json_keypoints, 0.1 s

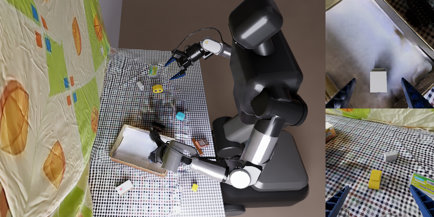R 340 -324 140, 78 20 -59, 27 -96 3, 101. L 419 166 76, 26 -45 -85, -87 -50 0, 71. Camera 413 694 1259, -2 -56 -83, -100 3 0
{"right": {"points": [246.0, -348.1, 210.8, 323.7, -265.5, 138.6, 356.2, -382.1, 141.7]}, "left": {"points": [388.2, 220.6, 178.4, 379.7, 143.3, 76.3, 458.7, 188.8, 76.0]}}

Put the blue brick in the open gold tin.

{"left": {"points": [388.5, 220.5, 193.0, 380.5, 143.2, 90.8, 459.5, 188.8, 90.8]}}
